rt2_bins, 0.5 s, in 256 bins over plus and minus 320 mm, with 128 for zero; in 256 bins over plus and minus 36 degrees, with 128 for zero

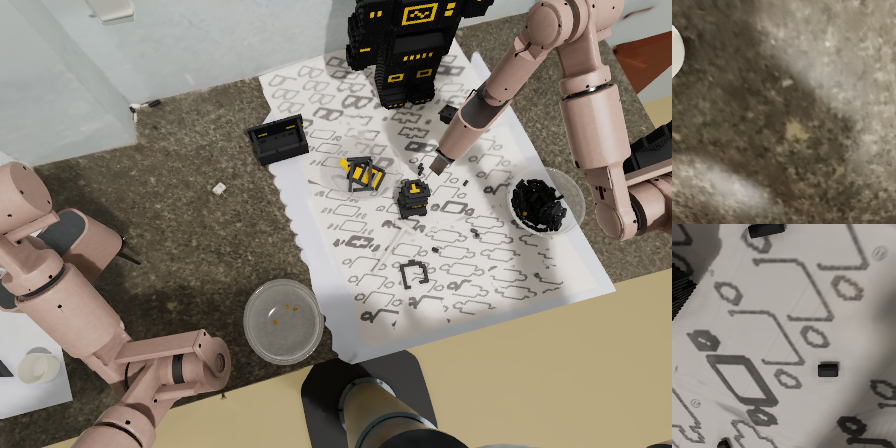R 518 -246 99, -1 12 -99, 55 -83 -11, 82. L 424 407 122, 0 -2 -100, 66 -75 1, 82. Camera 214 64 833, 29 -7 -96, -25 -97 0

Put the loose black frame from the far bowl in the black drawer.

0 133 178 120 106 117 243 1 128 128 128 128 128 128 1
